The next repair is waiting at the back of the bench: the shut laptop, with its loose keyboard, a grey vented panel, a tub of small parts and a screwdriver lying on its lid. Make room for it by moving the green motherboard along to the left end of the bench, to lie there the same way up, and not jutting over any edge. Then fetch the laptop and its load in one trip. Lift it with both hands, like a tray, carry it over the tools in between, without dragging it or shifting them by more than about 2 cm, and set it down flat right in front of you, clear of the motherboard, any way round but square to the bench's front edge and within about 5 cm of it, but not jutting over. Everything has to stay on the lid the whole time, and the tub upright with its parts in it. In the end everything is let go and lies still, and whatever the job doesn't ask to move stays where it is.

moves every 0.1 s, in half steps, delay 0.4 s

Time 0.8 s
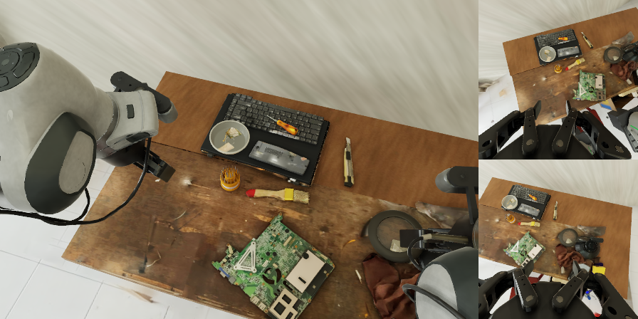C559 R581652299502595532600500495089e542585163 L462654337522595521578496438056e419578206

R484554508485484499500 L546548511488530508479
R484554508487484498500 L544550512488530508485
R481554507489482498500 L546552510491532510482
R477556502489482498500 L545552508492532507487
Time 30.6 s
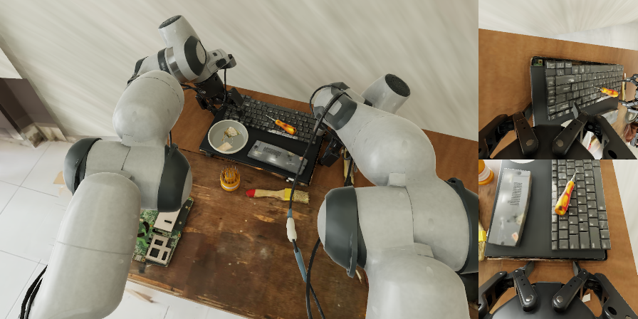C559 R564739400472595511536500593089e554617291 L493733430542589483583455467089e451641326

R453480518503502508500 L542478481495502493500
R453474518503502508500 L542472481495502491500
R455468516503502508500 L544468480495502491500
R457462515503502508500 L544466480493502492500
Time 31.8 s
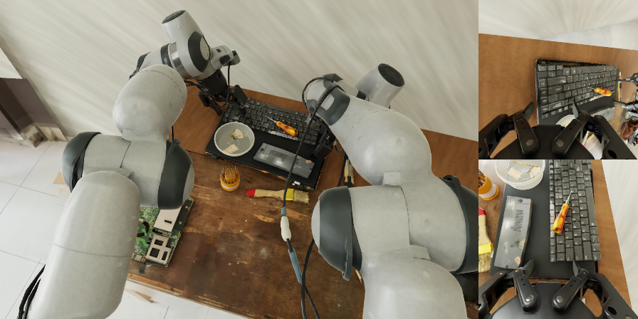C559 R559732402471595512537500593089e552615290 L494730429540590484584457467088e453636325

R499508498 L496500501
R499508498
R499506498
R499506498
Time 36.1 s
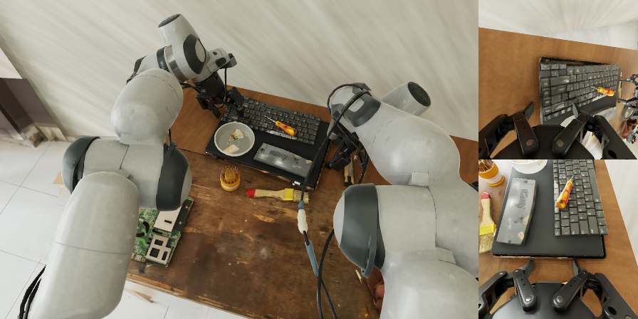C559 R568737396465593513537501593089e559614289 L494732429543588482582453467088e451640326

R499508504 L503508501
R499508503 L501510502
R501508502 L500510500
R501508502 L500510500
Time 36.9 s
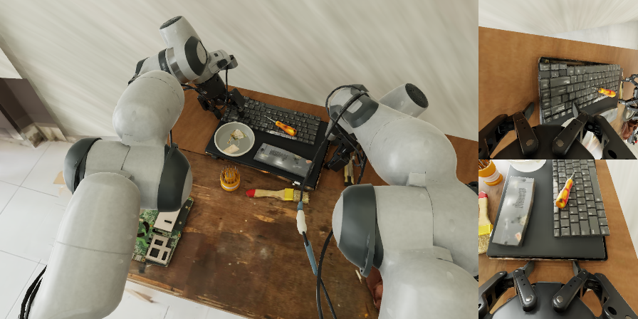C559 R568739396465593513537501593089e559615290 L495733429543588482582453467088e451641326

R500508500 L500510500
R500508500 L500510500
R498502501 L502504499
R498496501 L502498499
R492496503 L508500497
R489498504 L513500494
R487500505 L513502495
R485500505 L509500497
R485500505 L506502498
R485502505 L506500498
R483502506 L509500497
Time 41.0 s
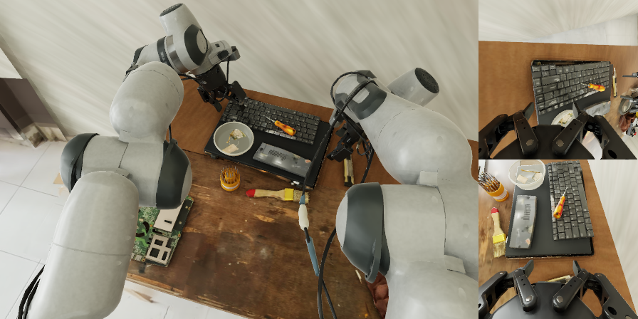C559 R568725396466593514545503589089e557607286 L495724429541589481579455459088e452637325

R492502501485532499500 L478502497514536504500
R491502499485534501500 L478500497514534504500
R492500501484534501500 L478500497514534504500
R489500500484534503500 L478500497513536502500
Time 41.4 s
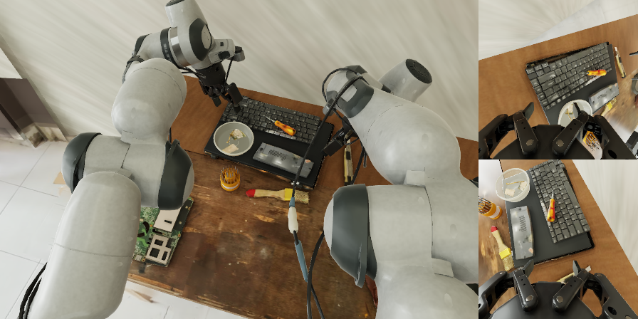C559 R566722395470595512565511575089e553605285 L492722428532592480566463435088e453636325

R490500501484534503500 L478500497513536502500
R492502501487536505500 L478500497515536499500
R490502501487536506500 L479502495514536497500
R489500500488534508500 L479500495514534497500
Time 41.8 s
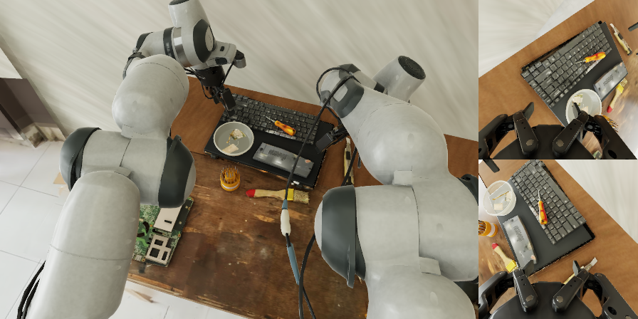C559 R564722395471595509579519558089e550606286 L490722428527595482550470419088e454632324

R489502500488534508500 L480500496513534495500
R490502501488536508500 L482502496513534495500
R487502500488536508500 L479504495511534494500
R489504500491536510500e508496497 L479512495513534494500
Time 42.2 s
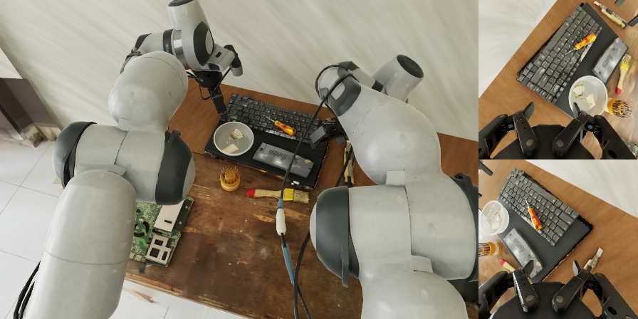C559 R561722394468594507591529530089e549607287 L486722427524596485522480405088e454625322

R489506500491534511500e509494497 L482516496510534492500
R491506499493532511500 L483520495510530492500
R492506501494526508500 L486516496506524494500
R492504501498520505500 L485514499507518495500
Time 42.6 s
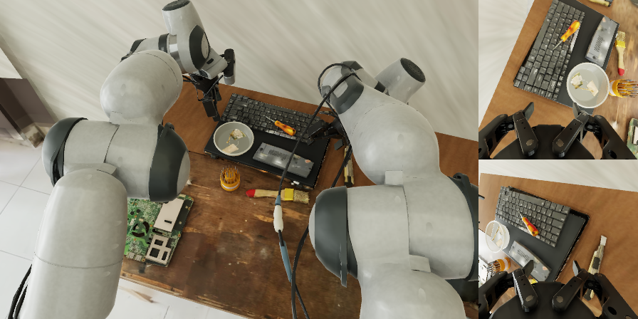C559 R558723394463593509593537502089e549607287 L484723427525596488496488401088e452621321

R494502500499512503500 L489508498504512499500
R496502499499514504500 L491510499503512497500
R494504502498518505500 L490512497503516497500
R494506500498518507500 L487514498504518494500
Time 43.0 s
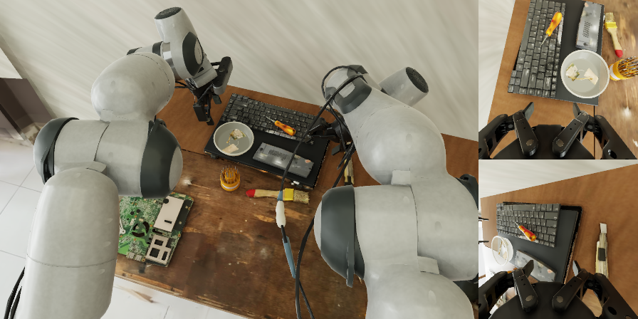C559 R557724394459590513588543481089e550606286 L481727426528595488476495403088e450620322

R496504499498514505500 L487510500503514497500
R498500501499506503500 L494504500502506499500
L496500501
L496500499
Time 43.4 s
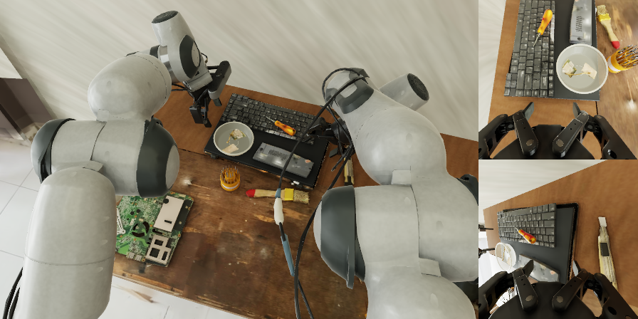C559 R556724394457589516584546470089e550605286 L480729426530595488466498406088e448621322

L494500500
L493500498
L493500498
L493500498
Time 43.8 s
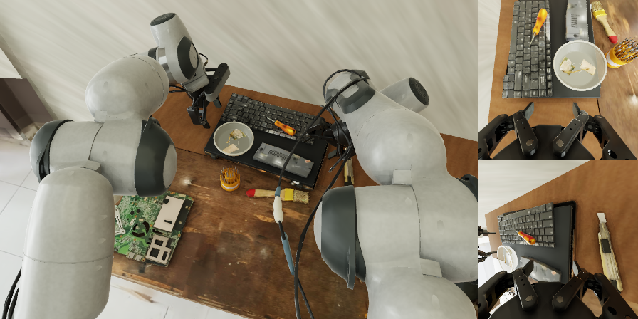C559 R555725394456588518581547467089e550605285 L480730426531594488463500407088e448622322

L494500500
L494500500
L496500499
L496500499
L496500499
L496500499
L496500499
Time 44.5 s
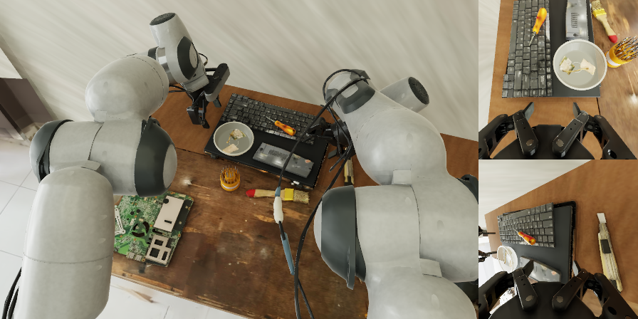C559 R555725394456588517582547467089e550605285 L480730426530595488462500407088e447622322

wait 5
R501516502 L500516500
R499528503 L499528503
R499526504 L499526503
R498518507 L501520504
R498512505 L503514501
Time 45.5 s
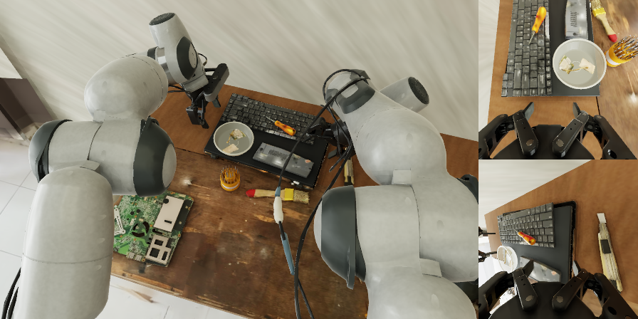C559 R555725394456588517582547467089e550605285 L479730426530595488462500407088e447622322

R499518503 L503518501
R497514503 L503516503
R496506506 L505508502
R495504504 L506506500
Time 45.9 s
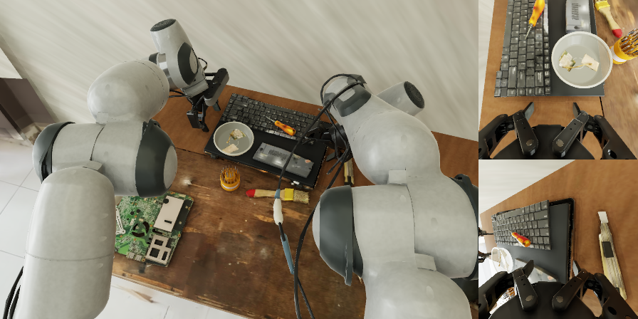C559 R555729394456588517582547466089e550608287 L479734425530595488462500407088e447624323

R497508503 L506508500
R497510503 L503510501
R499508503 L501510502
R501506502 L501508502
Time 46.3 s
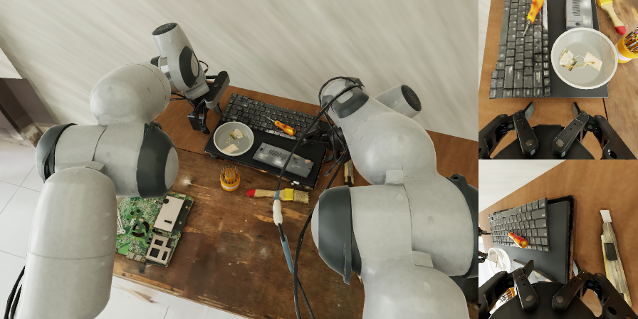C559 R554732395456588517582547466089e550609288 L480737425530595488462500407088e447626324

R501508502 L501508502
R501508502 L501508502
R500508500 L501506502
R500508500 L501506502
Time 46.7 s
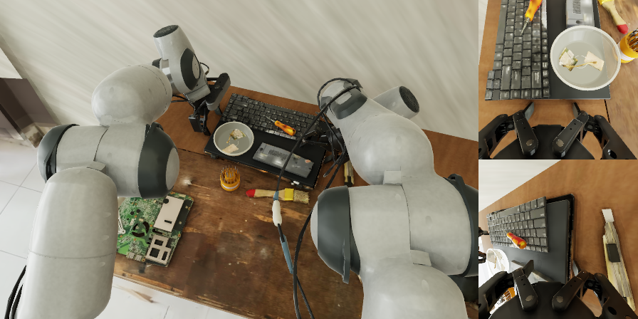C559 R554733395456588517582547466089e550610288 L480739425530595488462500407088e448626324

R500508500 L501506502
R500508500 L501506502
R500508500 L500506500
R500508500 L502506499
R500508500 L502506499
R500502500 L502500499
R498496501 L504496499
R494498502 L509496495
R491500503 L513498494
R489500504 L513502494
R489500504 L508502497
R487500505 L508500497
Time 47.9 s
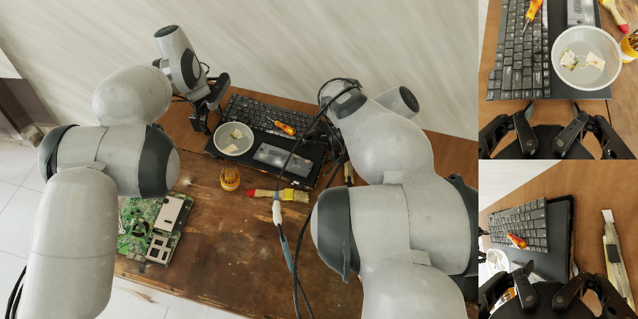C559 R554733395456588517582547466089e550610289 L481738425530595488462500407088e448627324

R483500506 L509498497
R481500507 L511498496
R479500507 L515498495
R474500509 L521498493
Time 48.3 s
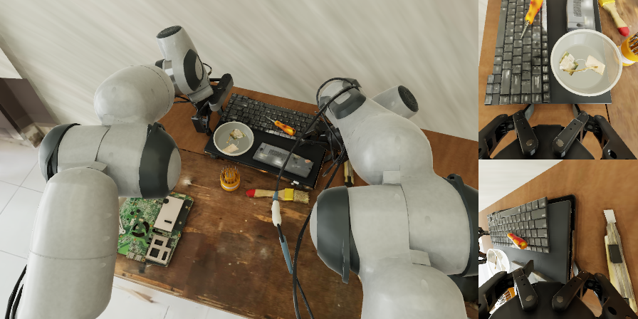C559 R553733395456588517582547466089e550610289 L482739424530595488462500407088e449626323

R469500513 L526498491
R461498516 L533498486
R455496518 L539496484
R455496518 L539496484
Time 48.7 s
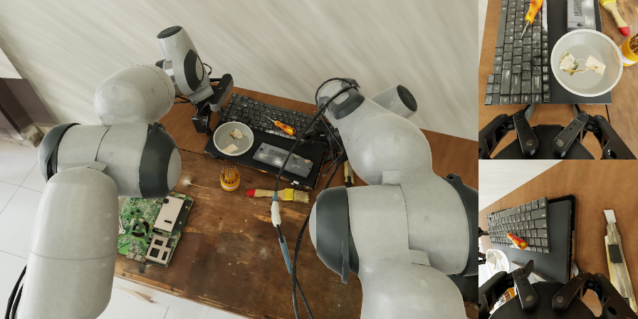C559 R553733395457589517582546466089e550611289 L482739424529595488463500407088e449625323

R453492518 L542492481496502495500
R450488520504500505500 L546490480495502493500
R450484520504500505500 L546484480495502493500
R452478519504500505500 L547480482495502493500
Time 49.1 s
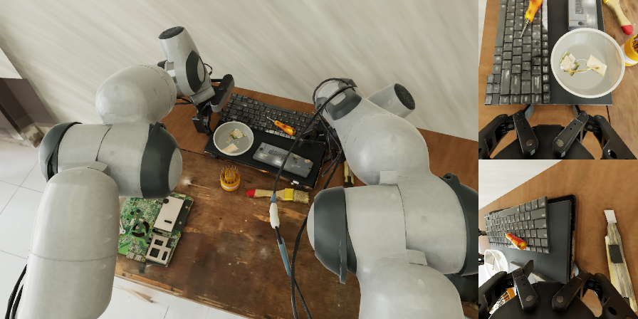C559 R553734395458589516583545466089e549611289 L482739425528596490463501407088e449624323

R451474517505500507500 L548478481495502493500
R453472516503500508500 L548480479494502494500
R453474516503500508500 L548486479494502494500
R453476516503500508500 L548490479494502494500
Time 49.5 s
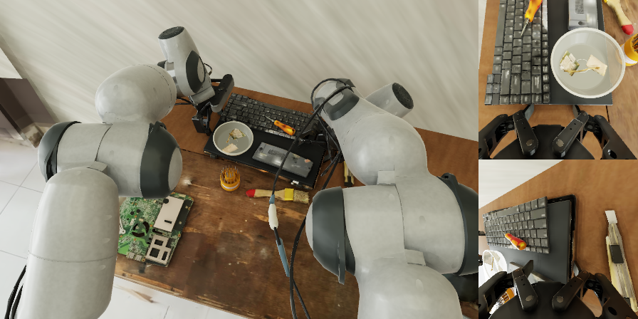C559 R553734396459590516583544466090e549611289 L482738425527596490464501407088e449624323

R451478517505500507500 L548492481495502493500
R451478517505500507500 L548492481495502493500
R451478517505500507500 L548492481495502493500
R451478517503500508500 L548490479494502494500
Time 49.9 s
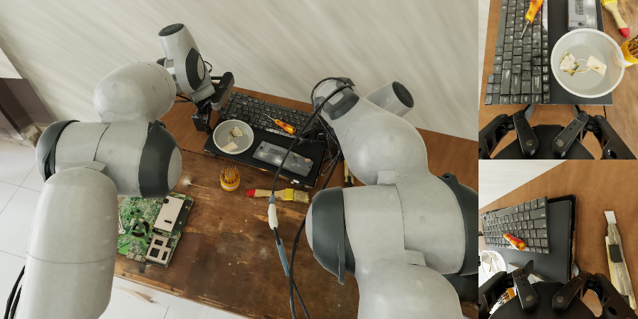C559 R553733396459590516583544466090e549610288 L482736425527596490464501407088e449622322

R451478517503500508500 L548490479494502494500
R451478517503500508500 L548490479494502494500
R451478517505500507500 L548490481495502491500
R451478517505500507500 L548490481495502491500
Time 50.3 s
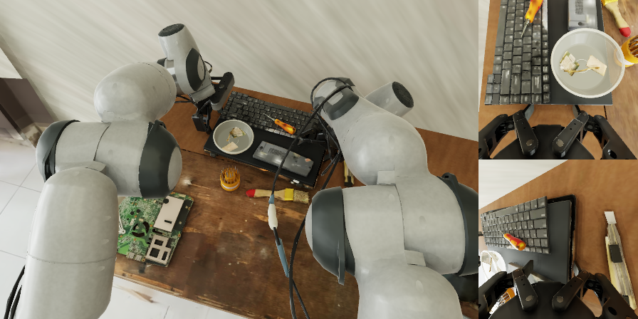C559 R553733396459590516583544466090e549610288 L482736425527596491463501407088e449622322

R453464516505500507500 L547478482495502491500
R455450516503500508500 L547466482495502491500
R457418515503500508500 L546436480493502492500
R456396513503500508500 L543414479494502494500
R455392511503500508500 L543408479494502494500
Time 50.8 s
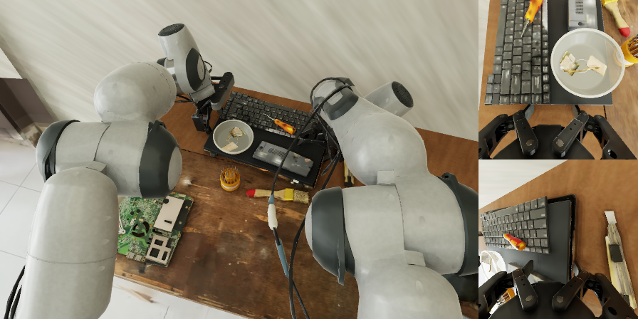C559 R553732396460590516583544466090e548609288 L482736425527596490463501407088e449622322

R454404508503500508500 L542416475494502494500
R454430497503498508500 L542442462494502494500
R453444487505498507500 L541454454495502493500
R451460464505498507500 L536470428495500493500
